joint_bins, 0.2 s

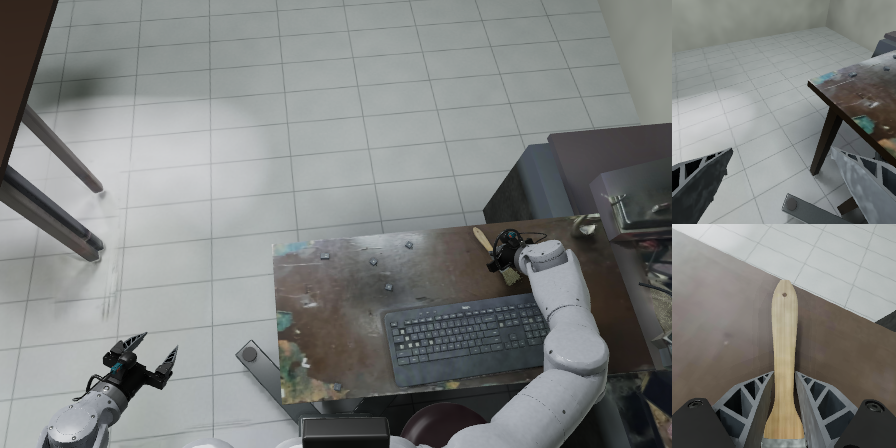R joints -23 -36 -19 -41 69 11 34, 525 -456 26, 47 18 -86, 49 -86 9, 16. L joints 11 42 27 -120 -59 -4 -26, 255 402 189, 76 -30 -58, -38 -93 -1, 78. Camera 76 21 1251, 40 -2 -91, -2 -100 1

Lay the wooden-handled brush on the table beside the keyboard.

126 126 128 131 129 126 128 0 128 128 128 128 128 128 128 255
